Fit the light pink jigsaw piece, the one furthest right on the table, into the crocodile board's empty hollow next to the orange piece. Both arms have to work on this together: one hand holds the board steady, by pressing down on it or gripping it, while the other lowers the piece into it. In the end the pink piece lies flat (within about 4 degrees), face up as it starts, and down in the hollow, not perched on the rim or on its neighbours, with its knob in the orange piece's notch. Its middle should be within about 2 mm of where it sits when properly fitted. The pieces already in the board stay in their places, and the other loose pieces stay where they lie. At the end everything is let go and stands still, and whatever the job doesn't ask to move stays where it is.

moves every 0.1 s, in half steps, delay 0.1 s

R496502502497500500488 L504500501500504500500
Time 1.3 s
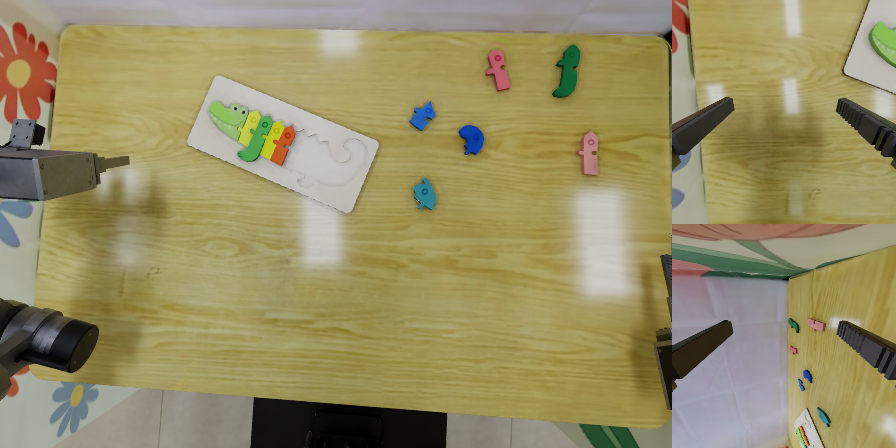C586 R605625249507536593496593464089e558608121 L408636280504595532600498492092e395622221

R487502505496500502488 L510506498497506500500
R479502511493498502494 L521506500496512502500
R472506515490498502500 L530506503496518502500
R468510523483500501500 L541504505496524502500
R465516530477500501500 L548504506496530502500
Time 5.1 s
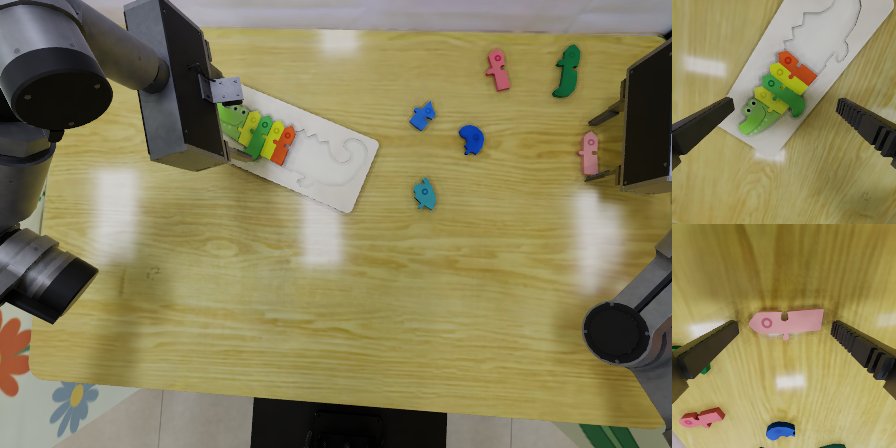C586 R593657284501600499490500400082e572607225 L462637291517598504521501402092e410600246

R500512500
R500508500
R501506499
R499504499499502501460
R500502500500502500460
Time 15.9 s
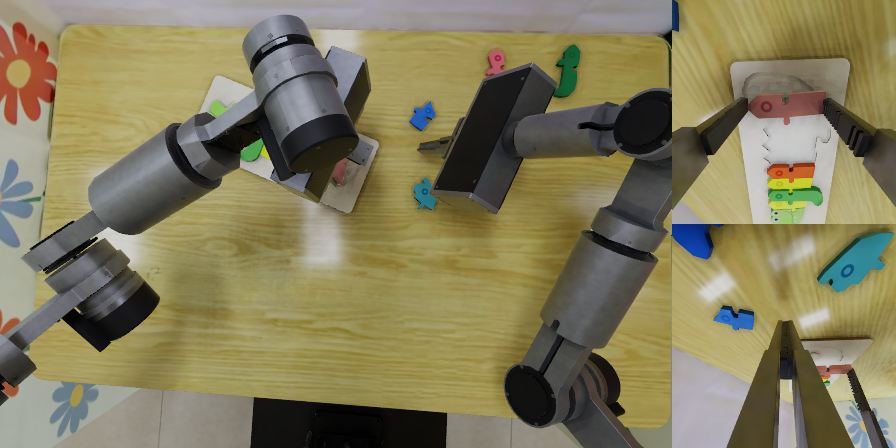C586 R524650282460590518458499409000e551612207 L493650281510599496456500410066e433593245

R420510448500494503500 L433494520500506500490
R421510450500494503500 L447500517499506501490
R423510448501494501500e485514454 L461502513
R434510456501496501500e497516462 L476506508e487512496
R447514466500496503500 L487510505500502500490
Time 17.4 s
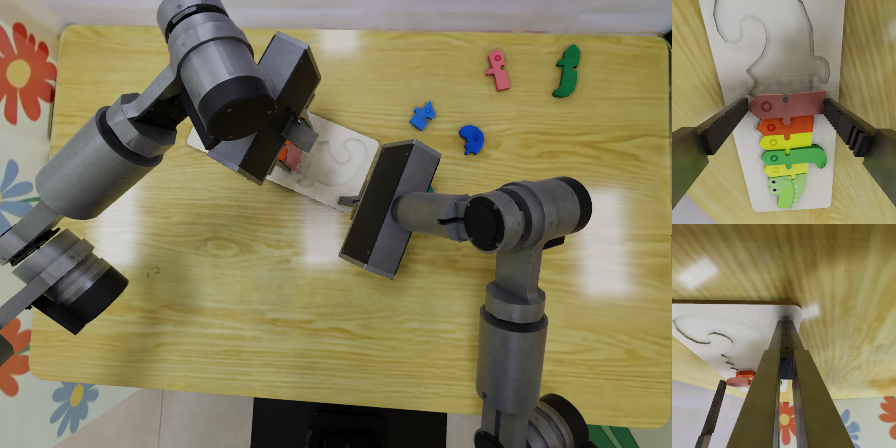C586 R497657266457589516463499407000e546617192 L480651285509599495452500412066e423596247

hold
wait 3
R503504500
hold
hold
hold
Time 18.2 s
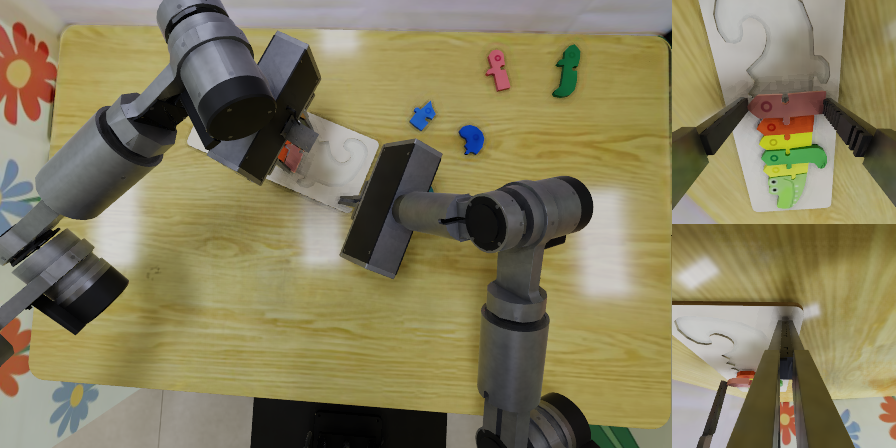C586 R498657266456589516463499407000e547617192 L480651285509599495452500412066e423596247

R501506499
R501508499
hold
R501502499
hold
hold
hold
R500502500
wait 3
R501500499
L496502502
L494504503
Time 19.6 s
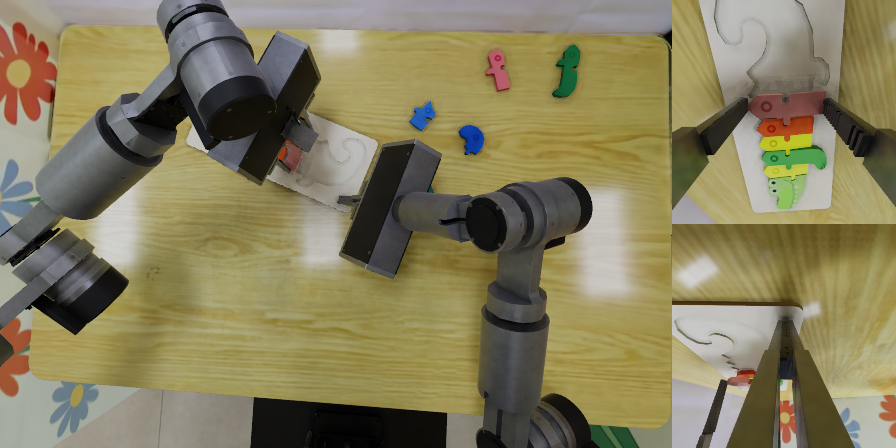C586 R497657266456588517463499407000e547617192 L480651285509599495452500412066e423596247

R500502500 L494504503
hold
R503502500 L499502501
R503504500 L497504500
L496504502
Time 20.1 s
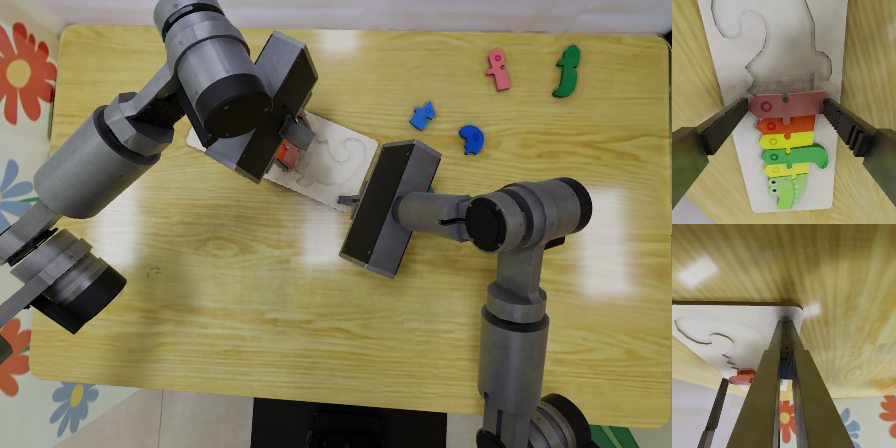C586 R497657266456588517463499407000e547617192 L479652286509599495452500412066e422596247

L496504502
hold
R500502500 L499502501
L499504501
R501502499 L499504501
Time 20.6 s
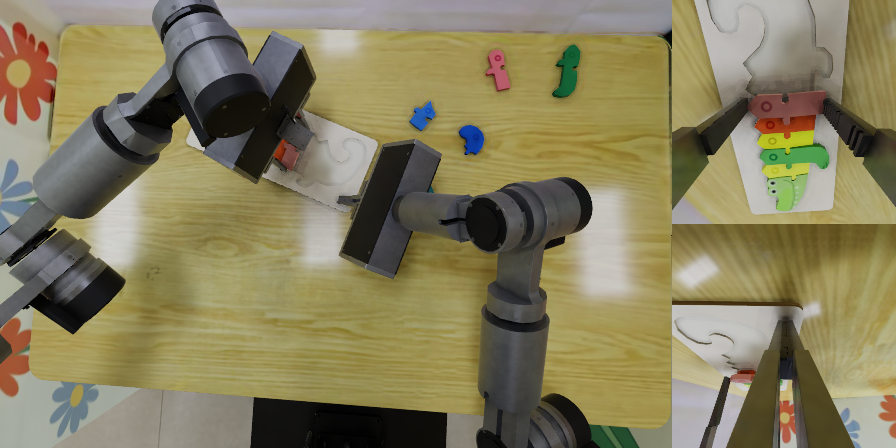C586 R497657266456588517463499407000e547617192 L478653286509599495452500412066e421596247

L499504501
R501502499 L499504501
L499504499
R500500500 L500504500
L499504501
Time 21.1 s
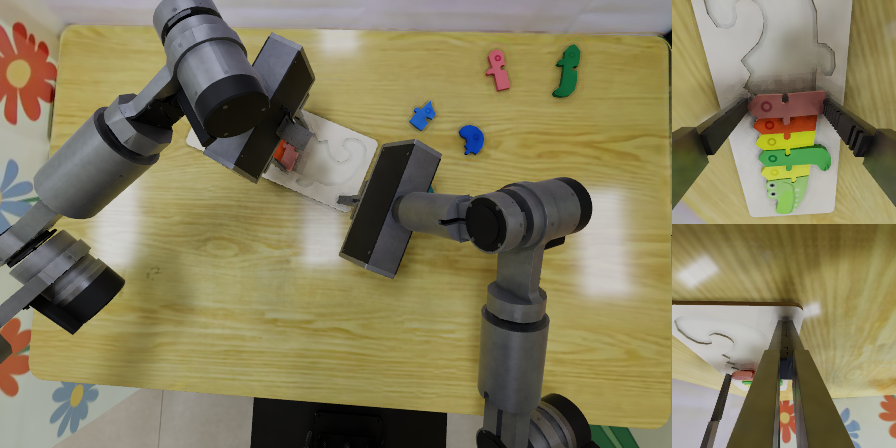C586 R497657266456588517463499407000e547617192 L478654286509599495452500412066e421597247

hold
R501502499
R501504499
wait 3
R500502500 L501502499
R500500500 L500504500
L500504500
L500504500
R503502500 L500506500
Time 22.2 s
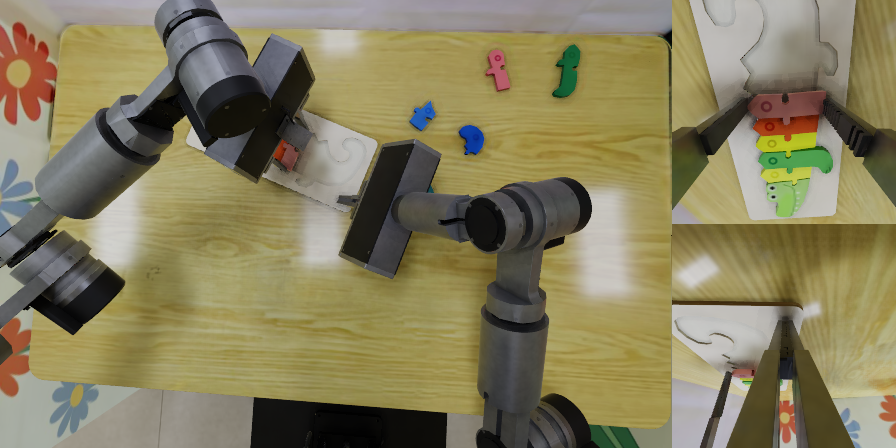C586 R497657266456588517463499407000e547617192 L478655287509599495452500412066e421597246

L500506500
R500502500 L500504500
R500504500 L499504499501502499490
L497504500
L499506501
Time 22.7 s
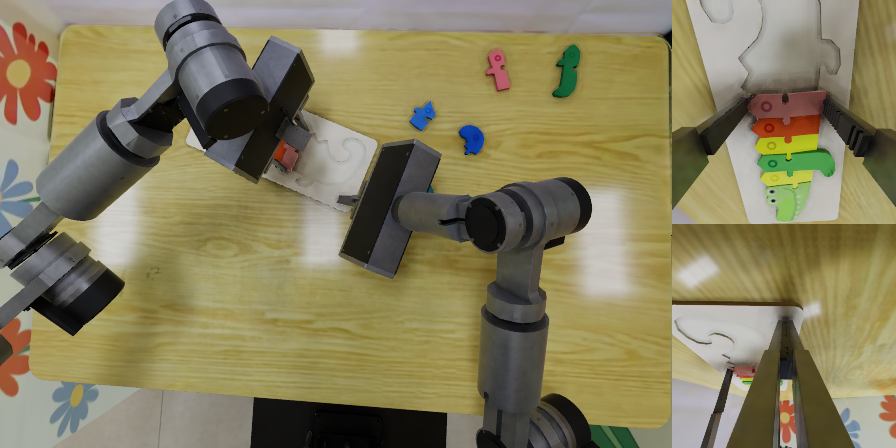C586 R497657266456588517463499407000e547617192 L477656287510599495452501412066e420598246

L500506500
R501502499 L500504500
L500504500
R501500499 L500504500
L500504500
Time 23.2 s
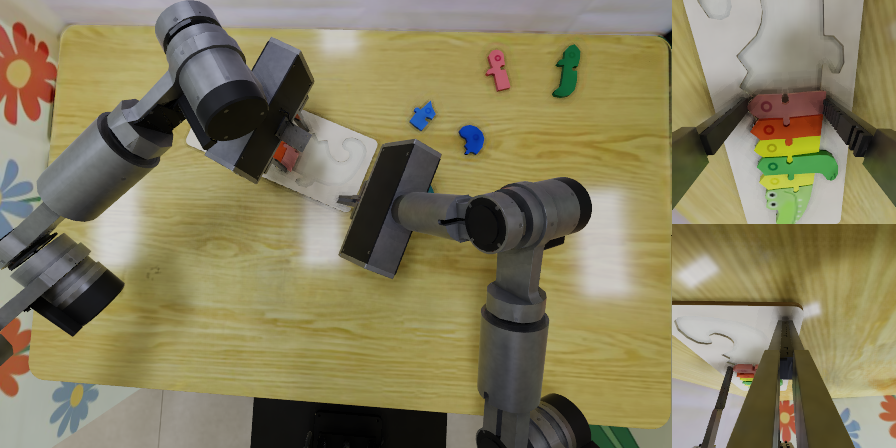C586 R497657266456588517463499407000e547617192 L477657287510599496452501412066e420598246

hold
R501502501 L500500500
hold
R501504499
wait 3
L500500500500500500519
L500500500500500500519
L500500500500500500512
hold
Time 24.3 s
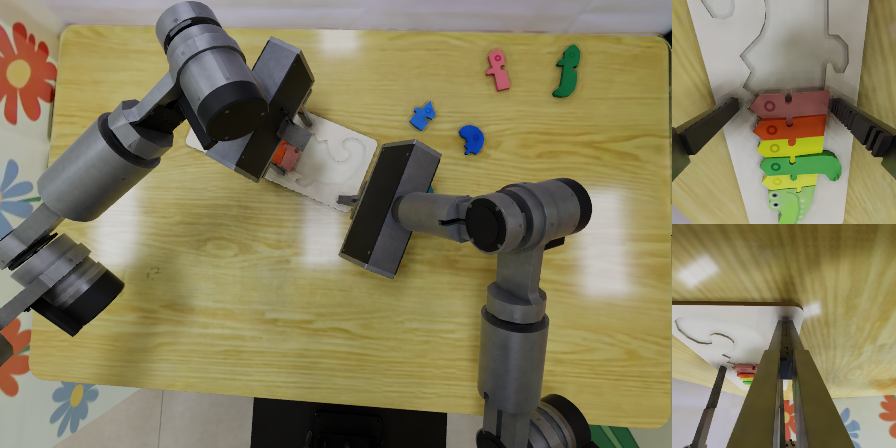C586 R497657266456588517463499407000e547617192 L478657288511599496452502412084e420598246

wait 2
L500498500
L500494500
R500498500 L499480499
R501496501 L496470496
R507482498e515506511 L491454492
R513468495e516506515 L488442486
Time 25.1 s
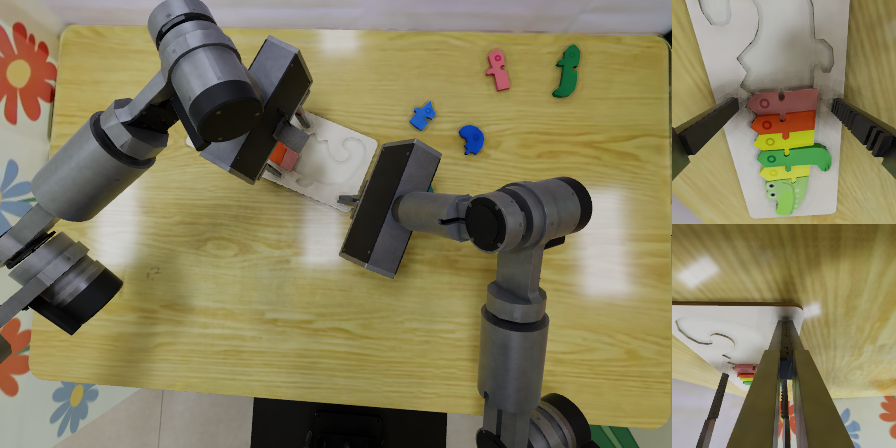C586 R498656266457589516463499407000e547617193 L476651285510599496451501413084e420597246

R520456493 L491454489
R525450490 L493468493
R520460493 L497484497
R513474495 L499496499
R506488497
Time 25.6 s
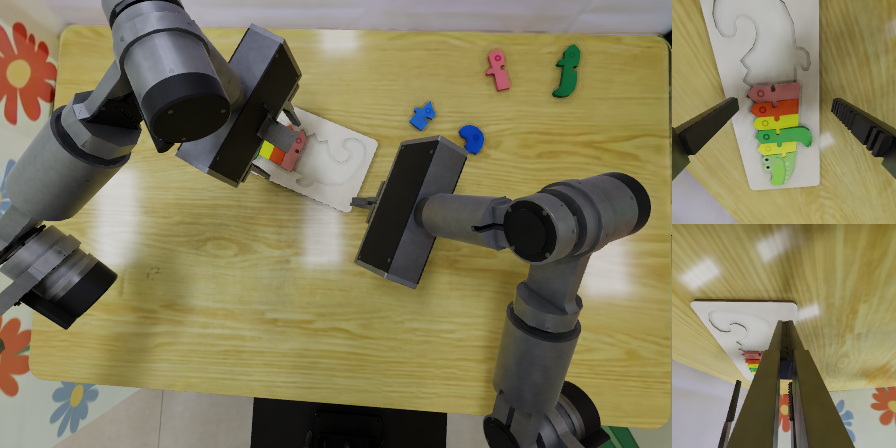C586 R503646264457589517463499407000e549617196 L475644284510599496451501413084e419596247

Re509504505
Re510504504
hold
hold
hold
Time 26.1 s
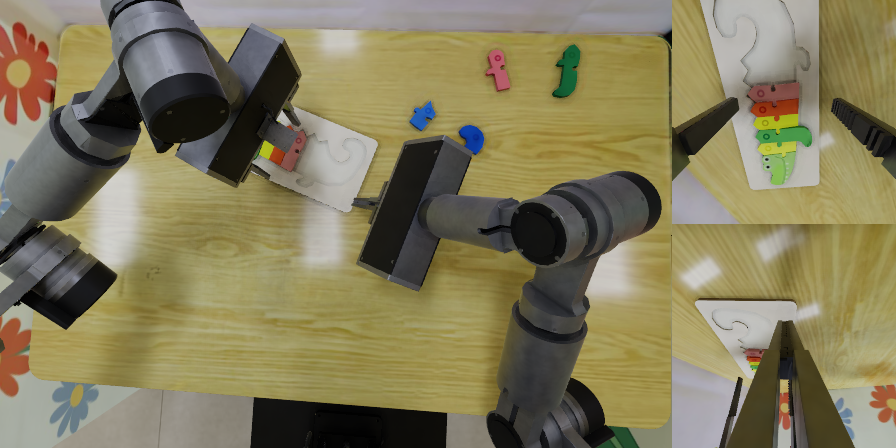C586 R503646264457589517463499407000e550617196 L475644284510599496451501413084e419596247

hold
hold
hold
hold
hold
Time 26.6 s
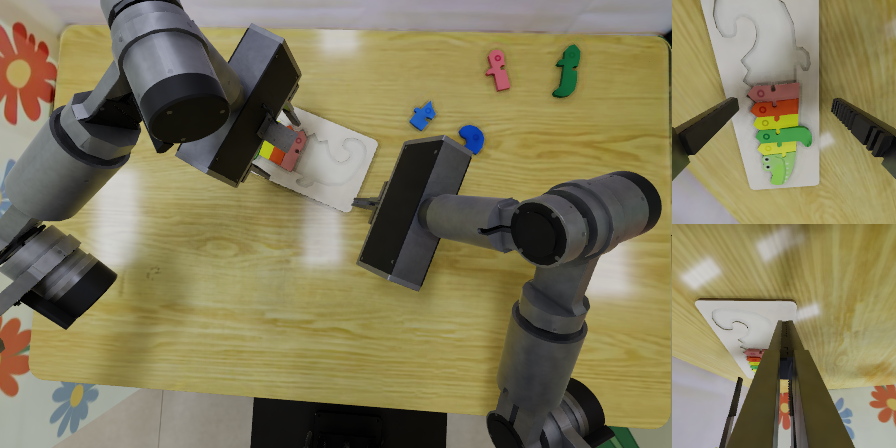C586 R503646264457589517463499407000e550617196 L475644284510599496451501413084e419596247

hold
hold
hold
hold
hold
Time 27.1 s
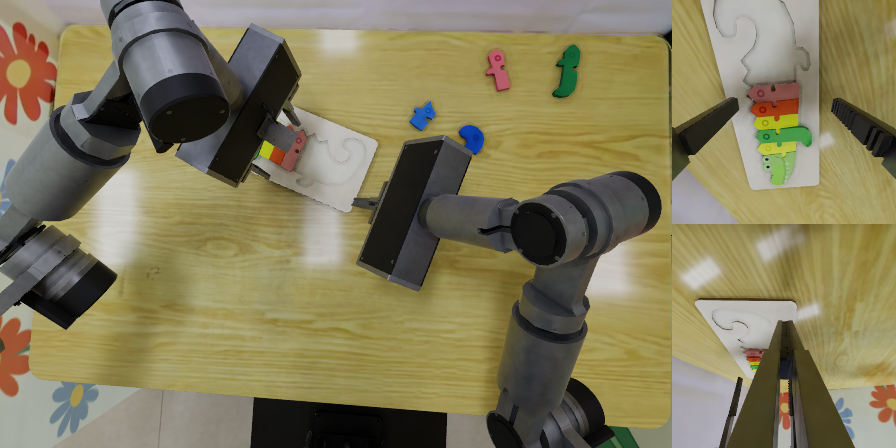C586 R503646264457589517463499407000e550617196 L475644284510599496451501413084e419596247

done
